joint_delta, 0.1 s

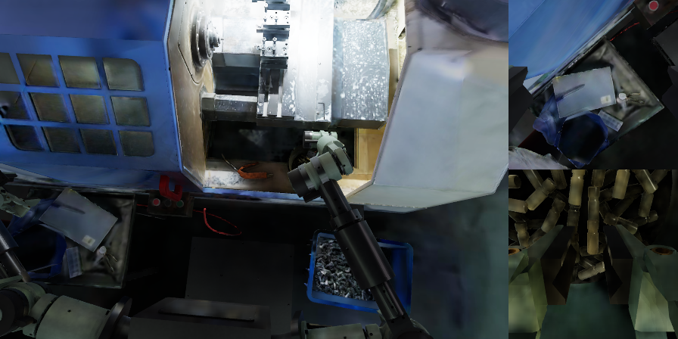R joints -4 103 -95 -56 30 -28 114, 529 -307 65, 0 1 -100, 92 -39 -1, 18. L joints -1 34 -83 -120 -137 141 -63, 279 515 583, 23 -5 -97, -63 -77 -10, 75. Camera 196 -113 1340, 23 5 -97, 8 -100 -3

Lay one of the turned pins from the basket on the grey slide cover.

R497496513504468503523499
